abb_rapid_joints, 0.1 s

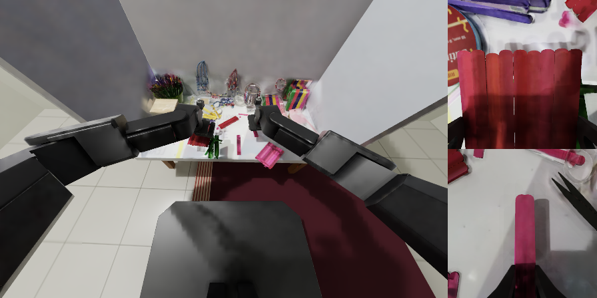R joints -41 22 59 -83 -45 -42 66, 630 -130 45, 40 4 -92, 10 -99 1, 15. L joints 52 -30 -78 98 62 55 -67, 568 128 75, 28 -5 -96, -18 -98 0, 92. Torso joints 280. Base. Camera 219 26 528, 51 0 -86, 0 -100 0
T_ROB_R: MoveAbsJ [-40.7,22.1,59.5,-82.9,-44.7,-42.3,66.4], vmax, fine, tool0;
T_ROB_R: g_MoveTo 15.2;
T_ROB_L: MoveAbsJ [51.8,-30.5,-78.1,98.4,62.2,55.0,-66.9], vmax, fine, tool0;
T_ROB_L: g_MoveTo 92.2;
Set_torso [280.0];
Set_base [0.0,0.0,0.0];

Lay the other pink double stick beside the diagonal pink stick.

T_ROB_R: MoveAbsJ [-37.8,22.4,61.0,-88.7,-40.5,-51.2,69.1], vmax, fine, tool0;
T_ROB_R: g_MoveTo 10.0;
T_ROB_L: g_MoveTo 86.9;
